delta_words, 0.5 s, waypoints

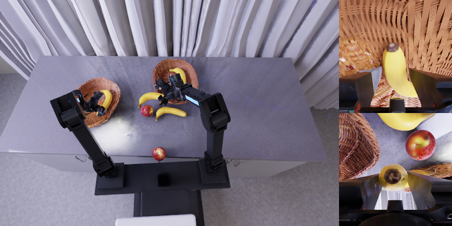R -67 913 589, -59 75 30, -55 -11 -83, 37. L -444 1019 581, 28 87 41, -83 1 55, 51. Camera 1052, -2 88 47, 100 2 0

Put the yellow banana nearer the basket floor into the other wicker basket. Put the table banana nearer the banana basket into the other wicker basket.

R right 0 tipaway 0 close 37 L right 4 up 34 away 2 tipnear 2 ccw 4 tipright 2 open 1
